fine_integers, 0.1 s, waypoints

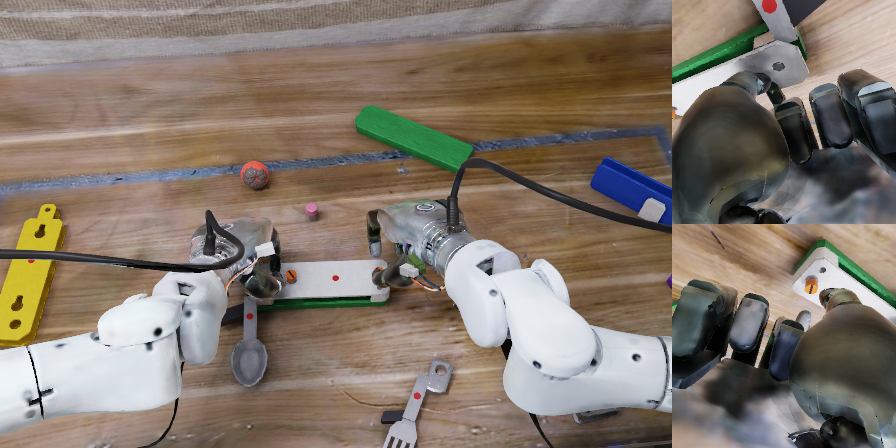R 520 -86 73, 14 28 -95, -98 17 -10, 19, tips -8 -145 243, -8 -170 242, 5 -144 145, 30 -140 147, 46 -147 132. L 545 39 37, 5 -26 -96, 99 14 1, 0, tips -39 160 225, -40 168 225, -22 150 141, 1 149 140, 15 160 128. Camera 29 42 881, 57 -9 -82, -15 -99 0
51966,-8565,7287,-18486,21526,1783,1856,-799,-14460,24264,-767,-16993,24222,471,-14395,14534,2980,-13956,14666,4640,-14713,13246,54542,3873,3717,19162,22089,-2485,0,-3875,15981,22521,-3956,16774,22502,-2176,14975,14149,90,14898,14034,1518,15988,12813

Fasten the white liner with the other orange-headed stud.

52245,-8592,7710,-18515,21367,1605,2129,-758,-14544,24225,-756,-16949,24202,471,-14396,14534,2980,-13956,14666,4632,-14728,13236,54804,3942,4058,19181,22181,-2484,0,-3918,15907,22583,-3945,16737,22480,-2177,14976,14148,90,14898,14034,1517,15990,12811
